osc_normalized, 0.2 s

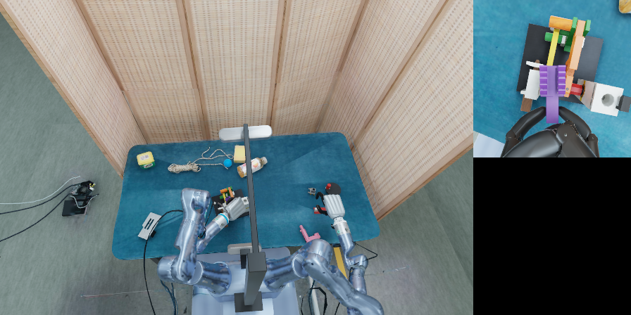R 318 -365 193, 36 71 -60, 85 0 52, 27, tips -31 99 111, -51 119 133, -52 87 95, -55 85 65, -70 83 53. L 342 42 138, 26 12 -96, 43 -90 0, 13, tips 19 102 110, 43 110 135, 38 76 82, 48 74 63, 62 70 51. Camera -181 36 1406, 54 -2 -84, -6 -100 -1

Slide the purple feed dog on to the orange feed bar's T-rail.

[0.000, 0.000, 0.000, 0.000, 0.000, 0.000, 0.35, 0.000, 0.000, 0.000, 0.000, 0.000, 0.000, 0.000, 0.000, 0.000, 0.000, 0.000, 0.000, 0.000, 0.000, 0.000, -0.091, -0.076, -0.072, 0.007, -0.010, -0.105, 1.00, 0.000, 0.000, 0.000, 0.000, 0.000, 0.000, 0.000, 0.000, 0.000, 0.000, 0.000, 0.000, 0.000, 0.000, 0.000]
